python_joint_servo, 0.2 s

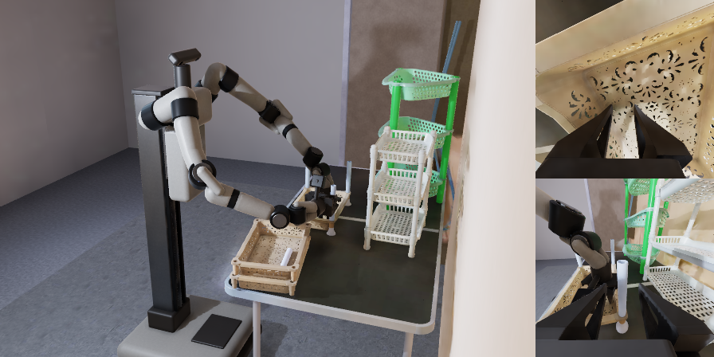R joints -25 21 -32 -63 35 -22 -63, 545 -1 161, 18 98 1, 98 -18 1, 48. L joints -49 24 -65 -68 -21 15 -62, 506 117 17, 1 -5 -100, -95 31 -2, 33. Camera 918 -1653 842, -32 88 -34, 94 34 0
right.servo_j([-0.435, 0.364, -0.560, -1.101, 0.612, -0.386, -1.104])
right.gripper.move(0.048)
left.servo_j([-0.847, 0.423, -1.137, -1.192, -0.362, 0.265, -1.088])
left.gripper.move(0.033)

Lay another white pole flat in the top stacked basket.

right.servo_j([-0.453, 0.301, -0.572, -1.069, 0.569, -0.365, -1.074])
right.gripper.move(0.049)
left.servo_j([-0.833, 0.422, -1.141, -1.182, -0.363, 0.263, -1.090])
